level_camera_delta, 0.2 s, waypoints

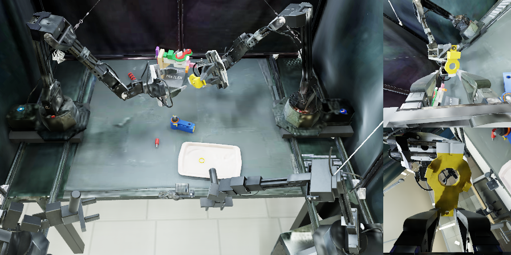R 52 814 915, -60 -6 -80, 37 86 -34, 20. L -39 822 930, 93 6 37, 18 81 -57, 49. Camera 1017, 0 76 65, 100 0 0

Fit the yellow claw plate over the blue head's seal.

R498494502501500504480 L516498478521491485501
